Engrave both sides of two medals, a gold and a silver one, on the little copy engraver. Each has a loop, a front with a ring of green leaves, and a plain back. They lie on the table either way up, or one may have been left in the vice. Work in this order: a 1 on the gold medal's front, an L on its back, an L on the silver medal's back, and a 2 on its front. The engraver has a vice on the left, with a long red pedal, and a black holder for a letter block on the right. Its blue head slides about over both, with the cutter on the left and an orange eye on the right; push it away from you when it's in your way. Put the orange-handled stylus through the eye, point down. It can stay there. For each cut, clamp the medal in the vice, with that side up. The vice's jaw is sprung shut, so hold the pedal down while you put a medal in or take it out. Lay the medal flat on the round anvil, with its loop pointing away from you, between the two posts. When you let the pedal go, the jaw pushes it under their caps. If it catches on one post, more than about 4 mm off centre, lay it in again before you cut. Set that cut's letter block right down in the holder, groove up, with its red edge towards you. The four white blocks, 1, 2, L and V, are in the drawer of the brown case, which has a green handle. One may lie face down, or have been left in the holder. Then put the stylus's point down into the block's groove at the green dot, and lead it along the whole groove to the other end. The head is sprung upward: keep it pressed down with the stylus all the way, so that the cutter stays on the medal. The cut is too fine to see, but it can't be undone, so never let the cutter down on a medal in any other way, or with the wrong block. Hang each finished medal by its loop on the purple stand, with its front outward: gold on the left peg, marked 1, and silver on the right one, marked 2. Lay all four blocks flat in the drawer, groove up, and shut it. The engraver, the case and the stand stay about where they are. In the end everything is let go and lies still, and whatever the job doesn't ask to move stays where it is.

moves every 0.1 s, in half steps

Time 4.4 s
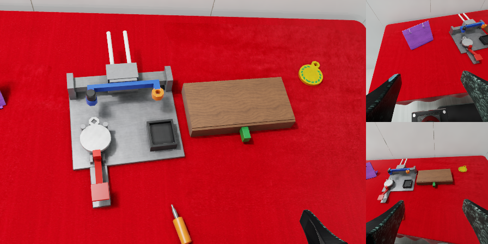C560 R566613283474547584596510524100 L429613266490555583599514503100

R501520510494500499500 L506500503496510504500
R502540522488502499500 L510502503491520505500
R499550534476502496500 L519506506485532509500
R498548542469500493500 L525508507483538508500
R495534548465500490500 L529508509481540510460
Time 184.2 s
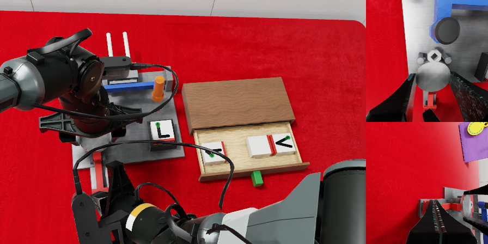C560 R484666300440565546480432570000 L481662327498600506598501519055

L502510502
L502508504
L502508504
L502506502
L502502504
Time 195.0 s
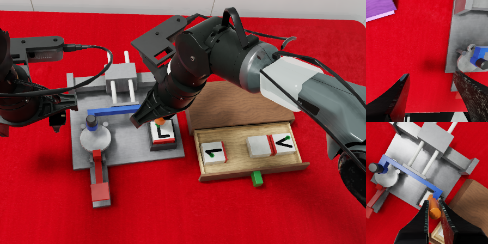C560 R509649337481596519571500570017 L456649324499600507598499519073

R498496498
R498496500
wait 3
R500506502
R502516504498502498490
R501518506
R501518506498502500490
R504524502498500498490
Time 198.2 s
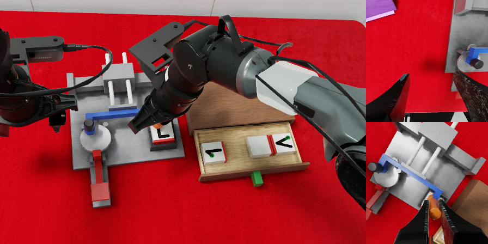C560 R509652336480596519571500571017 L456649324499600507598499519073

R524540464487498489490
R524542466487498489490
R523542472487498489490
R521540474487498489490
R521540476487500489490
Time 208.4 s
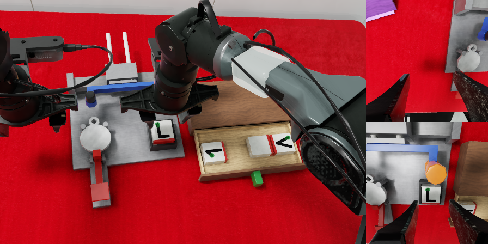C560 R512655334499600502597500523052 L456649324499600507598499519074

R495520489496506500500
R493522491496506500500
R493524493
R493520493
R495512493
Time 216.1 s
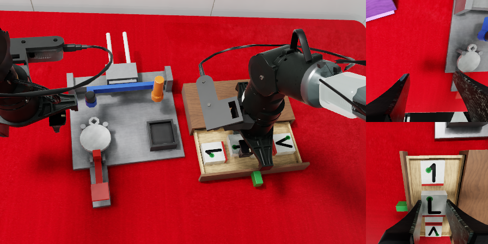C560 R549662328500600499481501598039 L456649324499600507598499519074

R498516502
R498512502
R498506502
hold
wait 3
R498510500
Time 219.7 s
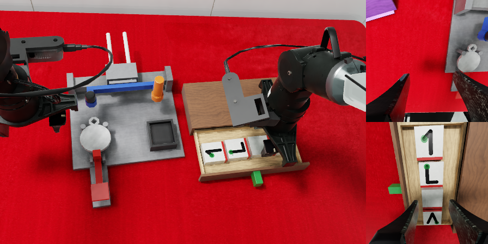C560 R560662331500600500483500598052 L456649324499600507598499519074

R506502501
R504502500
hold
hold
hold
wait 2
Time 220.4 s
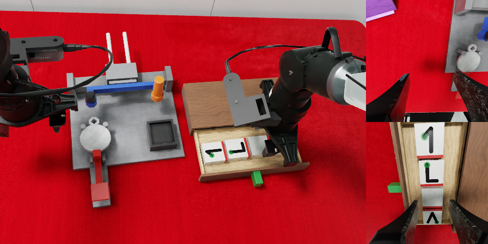C560 R561662331500600500482500598052 L456649324499600507598499519074

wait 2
R500508500 L508492503512498499500
R500514500 L516482506524496496500
R500522500 L526472503537494492500
R500526500 L538466502546494487500
R500524502 L545466497548494481480
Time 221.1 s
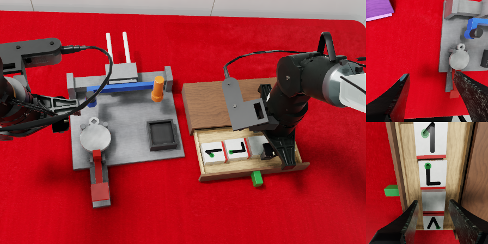C560 R561666331500600500482500598052 L460645321504597524597491521069

R500520502 L551466495549494477480
R500510502 L555466494545496472490
R500504500 L559466492543496470500
L561466490542498466500
L564468486540500464500
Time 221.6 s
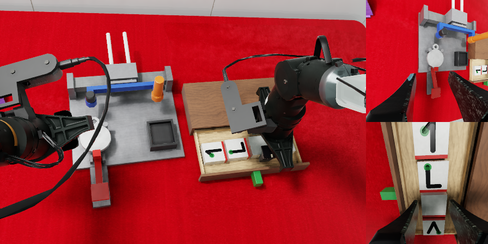C560 R561668331500600500482500598052 L469640317520585550593467519054

R500500500500502500472 L566468487536502459500
R500500500500502500472 L568466485533502457500
R498476502502502500486 L570468483529504455500
R498454504502500500486 L572472481523502452500
R492440503502508502486 L572472479517504449500
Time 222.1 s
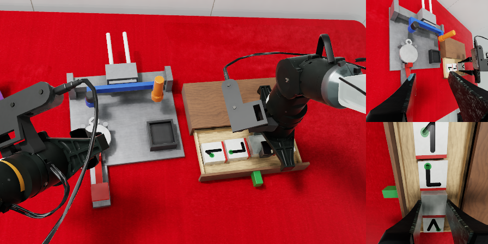C560 R561666331500600500482500598039 L481637312541566563579440511054

R486432501500518504490 L574472479515506449500
R478440496498530504490 L577476478511510449500
R475448493494540503490 L577478476507510448500
R471456491494546503490 L577478478503510448500
R469460491493548505490 L577478478501512448500
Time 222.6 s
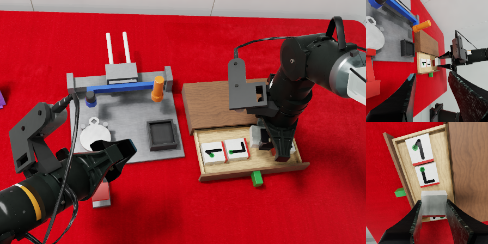C560 R559657330499600497506503600039 L495634308562545564555416506054

R467464491493548505490 L576476488499512448500
R467464491494548503490 L577474496499510448500
R465464490492548503490 L564484505498508460500
R465466488492550503490 L551490511499506470500
R465468488492550503490 L533490509502504482500
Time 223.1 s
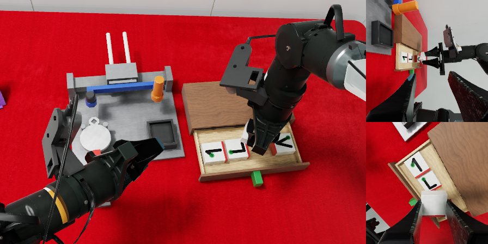C560 R553652328497600493539508592039 L506633309573529561532405507054

R465470488494548503490 L522490502503504490500
R463468488493548505490 L514490499503504494500
R463468488493548505490 L512490497503504494500
R463466488493548505490 L512490497503504494500
R463466488494548503490 L512490497505504494500
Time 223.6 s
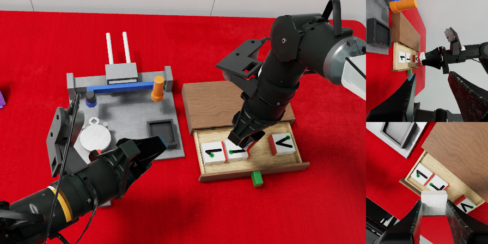C560 R548649326493599489567513573039 L507633309574528561529405507054

R461468488494548503490 L510492497
R461468488492548503490 L508494497
R461468488493548505490 L504498498
R463466488493548505490
R463468488493548505490
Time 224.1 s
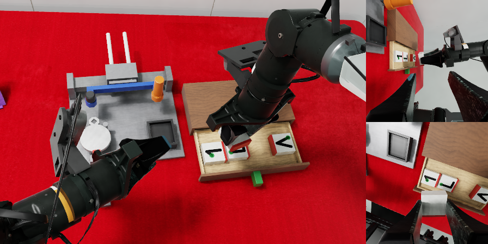C560 R542646324488598487588517545039 L508632309576525560528404506054

R461468488493548505490
R461468488492548503490
R461468488492548503490
R461468488494548503490
R463470486493548505490
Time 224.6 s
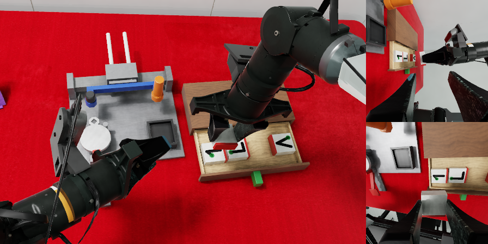C560 R536643322483598486598518511039 L508632309576525560528404505054

R463472488493548505490
R463476488493548505490
R461478486493548505490
R463476486493548505490
R463476488493550505490
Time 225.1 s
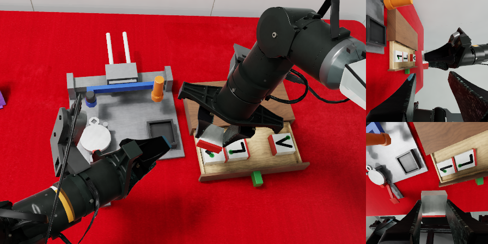C560 R530640320478597487595519477039 L508632309576525560528404505054

R463476488493550505490
R463476488494548503490
R463476488494548503490
R465476488494548503490
R467478489496546504490
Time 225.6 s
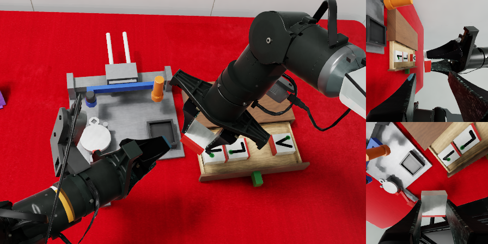C560 R524637318475596490582516445039 L508632309576525560528404505054

R475480491498532504490
R477482492498528504490
R479484492498526504490
R477484492498528504490
R481486492498522504490
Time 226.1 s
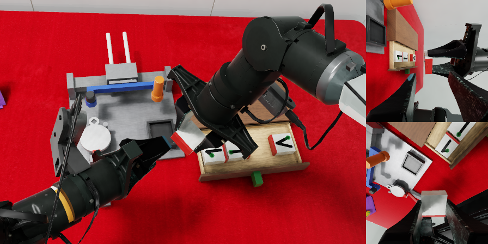C560 R520636317473596493569514429039 L508632309576525560528404505054

R481486494498522504490
R480488496496526504490
R484488496498520504490
R488488497500510504490
R490488497
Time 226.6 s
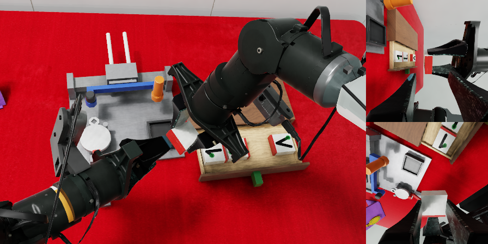C560 R519636317473596494559512421039 L508632309576525560528404505054

R492488495
R492488495
R492490495
R494492497
R496494498
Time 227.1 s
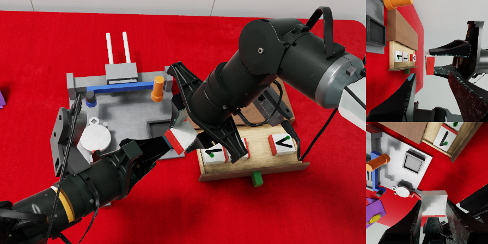C560 R518635317471596495560514421039 L508632309576525560528404505054

R498496500
hold
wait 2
L507506507498500502500
L517514514498500504500
L524514521
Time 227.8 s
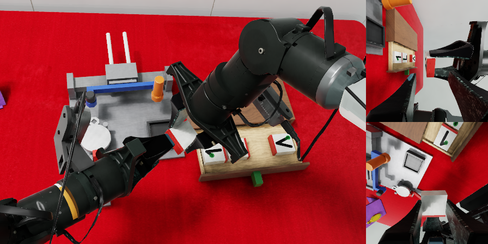C560 R518635317471596495560514421039 L510632310576525560528404505054

L524516521
L522514518
L519512514
L513510509
L511508507500500502500
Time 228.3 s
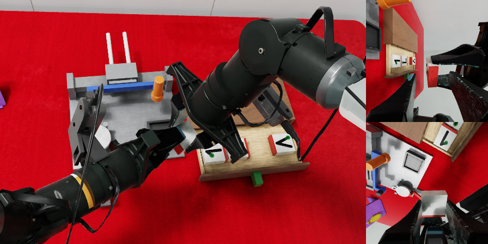C560 R518635317471596495560514421039 L513634314576526560528404505054

L514508505
L515506508
L517504508
L509504507
L504506502
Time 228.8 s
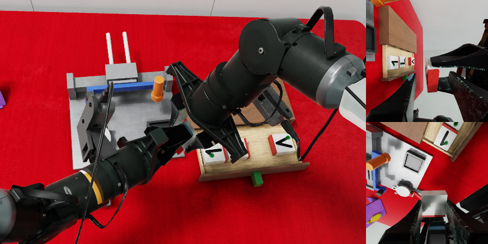C560 R518635317471596495560514421039 L516634315576525560528404504054

L502506500
L500506500
L500506500
L500506500
L500504500
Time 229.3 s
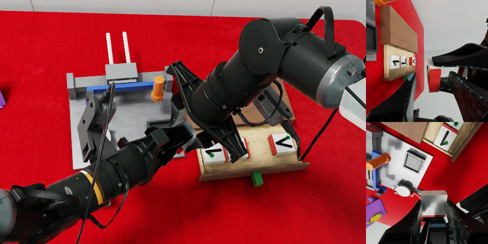C560 R518635317471596495560514421039 L516635315576526560529404505054

hold
hold
L500500502500500498460
L500498500500502498460
L500498500500502498467
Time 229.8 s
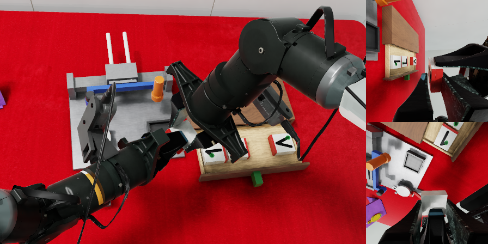C560 R518635317471596495560514421039 L516635315576526560529404505017

L500498500500500498486
L500502500500500500492
L500502500500500500492
L498502500500500500492
hold
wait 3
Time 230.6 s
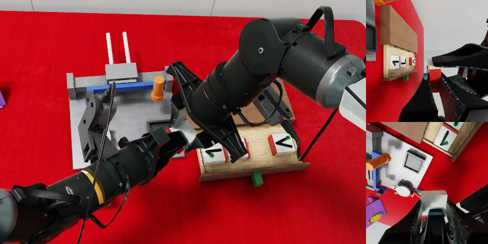C560 R518635317471596495560514421039 L516634315576526560529404505014

R500500500500500500535
R500500500500500500535
R500500500500500500524
R500502500500500500505
L500496500
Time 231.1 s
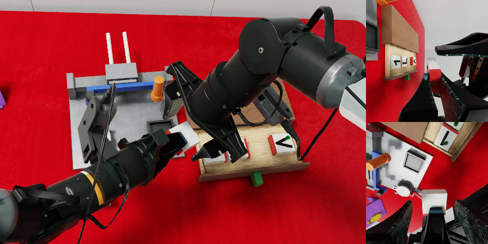C560 R518635317471596495560514421073 L516635315576526560529404505014

L500496500
L500496500
L500496500534512526490
L500496500569522553490
L500498500595530576490
L502498500604532585490
L502498502606534585490
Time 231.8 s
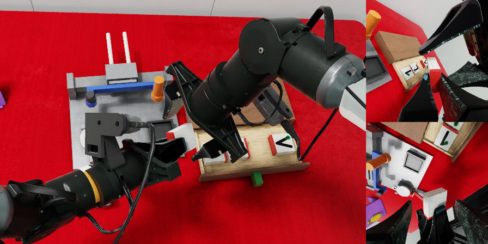C560 R518635317471596495560514421073 L516636315576526559559433455014

L502494504606534585490
L502494504606534585490
L502494504606532585490
L499494506606532585490
L499494508606532583490
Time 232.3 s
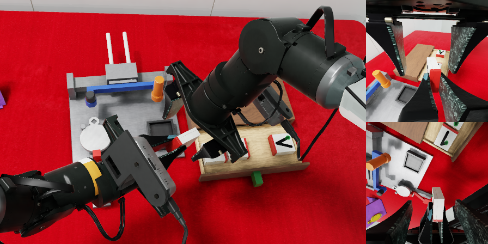C560 R518635317471596495560514421073 L516636314576527559554523419014

L499492508604530583490
L501492506604530581490
L502492504602530583490
L502492504602530583490
L504492504602532583490
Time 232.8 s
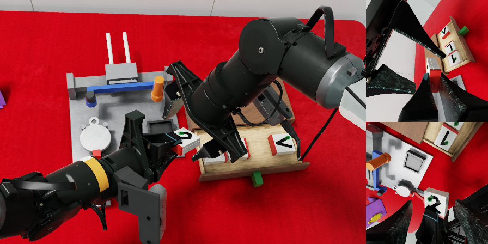C560 R518635317471596495560514421073 L516636314576527560501591458014

L504492504602532581490
L504490502569520553490
L504488502536510526490
L504488504512502505490
L504488502
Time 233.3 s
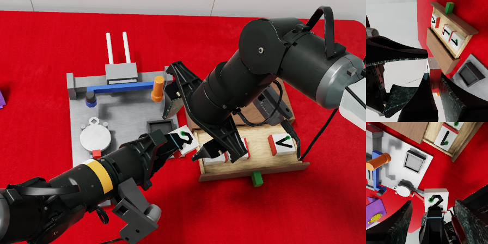C560 R518635317471596495560514421073 L516636314575528560469595495014

L504488502
L504488502
L504488502
L504490502
L502494500
L502496500
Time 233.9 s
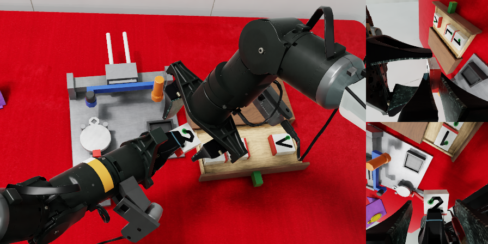C560 R518635317471596495560514421073 L516635315575527560470595496014

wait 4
R500502498
R498504496
R498506496
R499506494
R498504496500500498483
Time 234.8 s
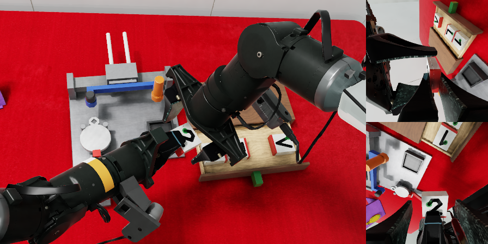C560 R518636316471596495560514421069 L517635315575526560470595496014

R500500498500500500483
R500498500502500500491
hold
hold
hold
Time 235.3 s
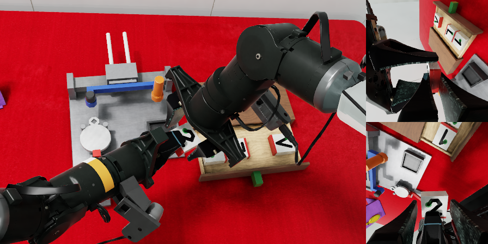C560 R518636316471596495559514421056 L517635315575526560470595496014

hold
hold
R500500500500500500469
R500500500500500500469
R500500500500500498484
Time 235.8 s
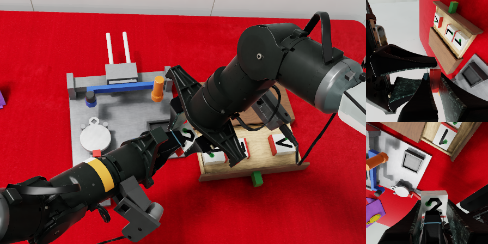C560 R518636316471596495559514421040 L517635315575526560470595496014

R500500500500500500486
R500500500500500500486
R500500500500500500486
L500502500500500500520
L500502500500500500520
L500500500500500500514
hold
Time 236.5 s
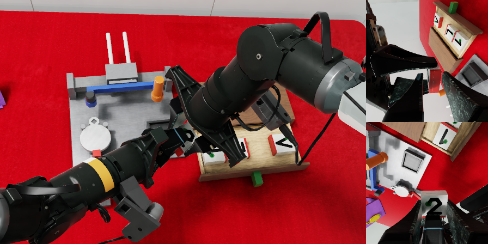C560 R517636316471596495559514421040 L517635315575526560470595496033

hold
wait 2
L481496488498498500500
L462492478
R509508513502490496490 L445498470488494499500
R518514524505480490490 L435506469478490498500
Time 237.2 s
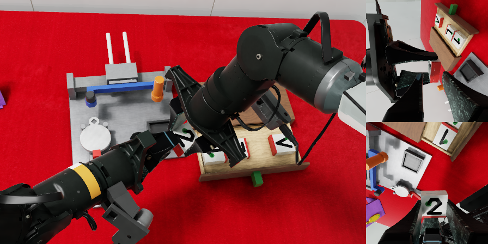C560 R518636316472596495561514422040 L512632311575526561473596493033

R515520534507466489490 L440512478466484495500
R510526541509460489490 L447518487461482492500
R494528540511456491490 L454520495457478490540
R482528538513454491490 L454522499457476490540
R476528540515454491490 L457518504459476490526
